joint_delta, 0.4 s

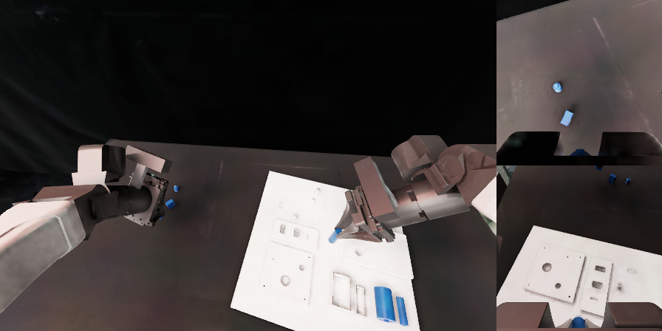R joints 4 110 96 -74 -45 -86, 365 -141 129, 0 71 -71, 100 1 1, 12. L joints 7 103 72 -26 16 24, 421 270 64, 56 -22 -80, -37 -93 -1, 6. Camera 192 55 550, 63 0 -78, 4 -100 2

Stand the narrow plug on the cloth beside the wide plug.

R500500500500500500488 L502527466549506504494
